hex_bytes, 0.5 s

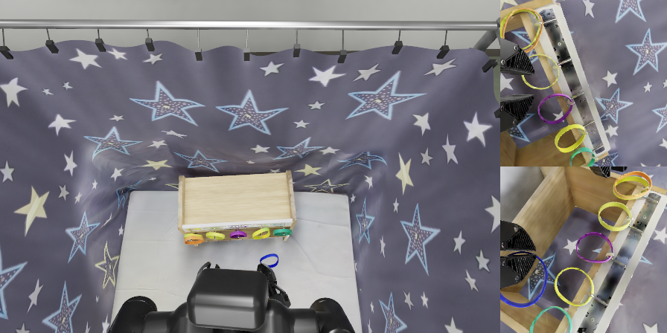R 41 1250 117, -34 16 93, 81 -44 38, 3. L -131 1217 113, 33 -25 91, 89 41 -21, 24. Camera 1498, 0 93 37, 100 0 0

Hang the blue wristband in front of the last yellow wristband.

AD087498D784ACB69AFFF800800800800800800C60
